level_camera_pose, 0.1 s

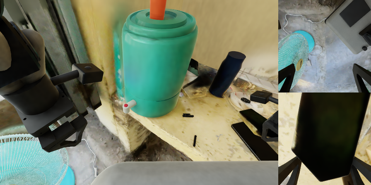R 429 407 223, 1 100 1, 85 -1 53, 72. L -156 251 153, 1 100 8, 72 5 -69, 89. Base. Camera 500, 0 71 71, 100 0 0
R607602306501600501585499553072 L461563288501600508572505431089 B500500500

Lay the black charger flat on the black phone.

R608604305501600502588498548047
